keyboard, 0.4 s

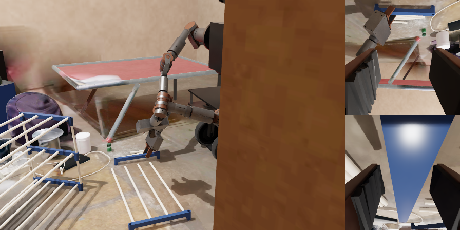R -159 916 1810, -45 88 -17, 34 -1 -94, 40. L -123 636 1526, -26 58 77, -94 3 -34, 40. Camera 958, 0 34 94, 100 0 0

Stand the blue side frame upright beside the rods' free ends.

R> d16 r24 w7 x1 L> x1
